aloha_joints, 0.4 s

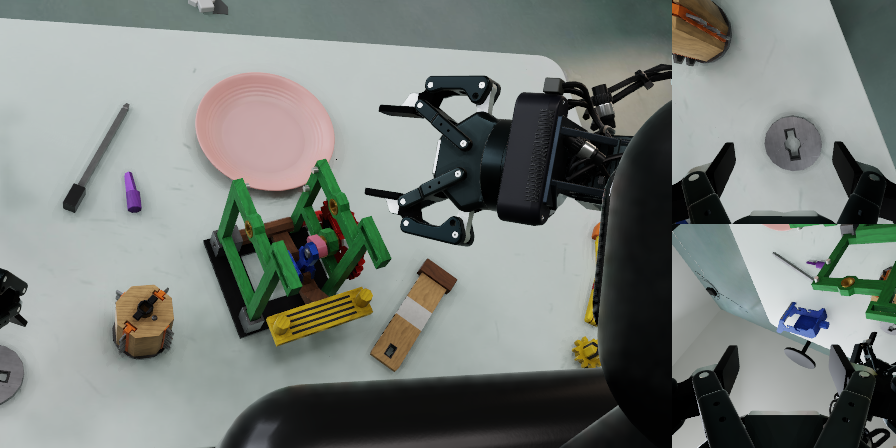R joints 113 -49 -11 128 -97 31 -8, 339 -41 325, 50 59 -63, -84 18 -51, 72. L joints -71 62 25 -101 -12 1 34, 248 304 55, 3 -21 -98, -90 42 -12, 86. Camera 3 203 857, 42 -30 -85, -15 -95 27
[-1.240, 1.081, 0.431, -1.764, -0.211, 0.018, 0.593, 0.99, 1.981, -0.856, -0.189, 2.225, -1.686, 0.537, -0.140, 0.82]

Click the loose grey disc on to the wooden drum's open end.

[-1.332, 1.004, 0.513, -1.769, -0.168, 0.083, 0.648, 1.00, 1.981, -0.856, -0.189, 2.225, -1.686, 0.537, -0.140, 0.83]
